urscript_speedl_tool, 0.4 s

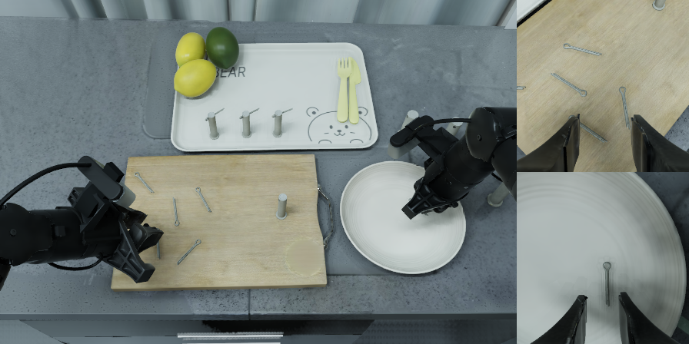R 260 658 339, -8 99 11, 78 0 63, 20. L -156 587 259, 46 79 39, 70 -5 -72, 31. Camera 705, 0 86 51, 100 1 0

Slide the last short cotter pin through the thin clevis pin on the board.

speedl(in_tool([-0.003, 0.001, 0.009, 0.01, -0.03, 0.00]), a=5) # right
rq_move(204) # right
speedl(in_tool([0.005, -0.017, -0.020, 0.06, 0.16, 0.12]), a=5) # left
rq_move(173) # left
